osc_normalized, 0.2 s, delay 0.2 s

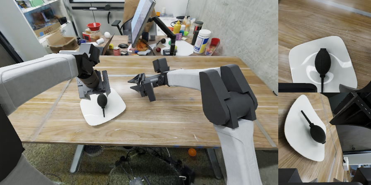R 498 81 94, -2 95 -32, 30 31 90, 33. L 385 222 118, 48 14 -87, 28 -96 1, 74. Camera 13 24 542, 69 2 -73, 2 -100 -1

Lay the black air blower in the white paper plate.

[0.000, 0.000, 0.000, 0.000, 0.000, 0.000, 0.12, 0.003, -0.003, 0.000, 0.000, 0.000, 0.000, -0.99]
